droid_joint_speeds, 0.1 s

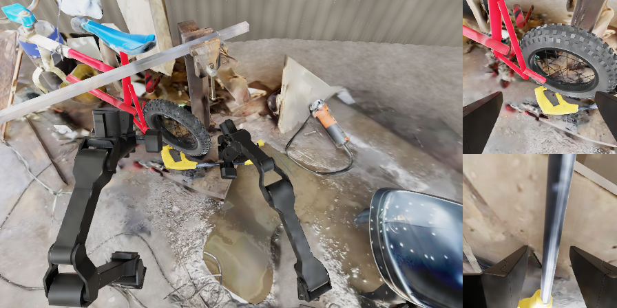R joints 29 153 127 -49 -16 110, 474 37 20, 10 36 -93, -97 -16 -17, 39. L joints 0 69 75 -43 0 -1, 356 276 359, 79 0 -61, 1 -100 1, 86. Camera -115 -19 1003, 54 1 -84, 6 -100 2

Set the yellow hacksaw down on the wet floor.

[0.01, 0.00, 0.00, -0.01, 0.00, 0.01, 0.83, 0.00, 0.00, 0.00, 0.00, 0.00, 0.00, 0.00]
